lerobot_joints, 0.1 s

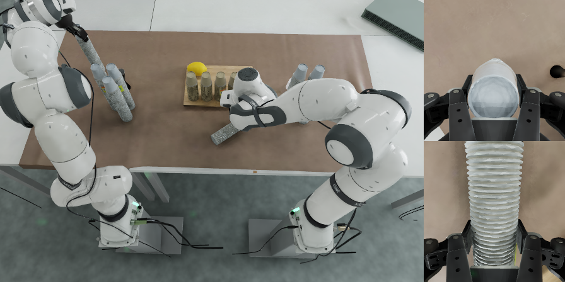R joints 38 -1 1 -142 1 142 -87, 358 -96 24, -1 1 -100, 80 61 0, 52. L joints 10 16 7 -90 -16 116 55, 666 601 221, 23 -13 -97, -50 -87 0, 52. Camera -272 -6 1130, 44 2 -90, 3 -100 -1
{"right_j1.pos": 38.4, "right_j2.pos": -1.1, "right_j3.pos": 1.4, "right_j4.pos": -141.7, "right_j5.pos": 0.9, "right_j6.pos": 141.7, "right_j7.pos": -87.1, "right_grip.pos": 59, "left_j1.pos": 10.0, "left_j2.pos": 16.2, "left_j3.pos": 7.1, "left_j4.pos": -90.0, "left_j5.pos": -15.9, "left_j6.pos": 115.6, "left_j7.pos": 55.4, "left_grip.pos": 60}

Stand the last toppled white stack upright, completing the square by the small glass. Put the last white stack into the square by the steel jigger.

{"right_j1.pos": 38.3, "right_j2.pos": -2.7, "right_j3.pos": 1.5, "right_j4.pos": -140.9, "right_j5.pos": 0.9, "right_j6.pos": 139.3, "right_j7.pos": -87.1, "right_grip.pos": 59, "left_j1.pos": 9.9, "left_j2.pos": 15.9, "left_j3.pos": 7.2, "left_j4.pos": -88.2, "left_j5.pos": -15.3, "left_j6.pos": 113.5, "left_j7.pos": 54.5, "left_grip.pos": 59}
